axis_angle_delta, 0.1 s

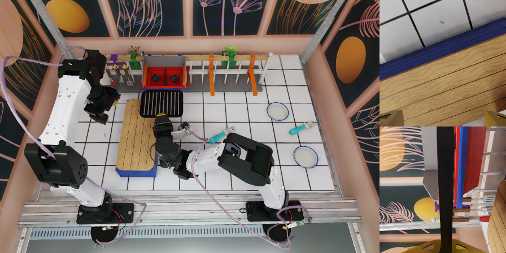R 308 101 168, 99 17 -3, -3 0 -100, 5. L 303 276 216, 12 -2 -99, 92 -37 12, 49. Camera -164 1 945, 48 0 -88, -1 -100 0

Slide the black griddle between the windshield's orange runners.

right position: 0.6 -0.1 0.3; rotation: 0.99 -0.10 -0.08 0.2; gripper: 0.0
left position: 0.0 0.0 0.0; rotation: 0.26 0.96 -0.15 0.1; gripper: 5.0
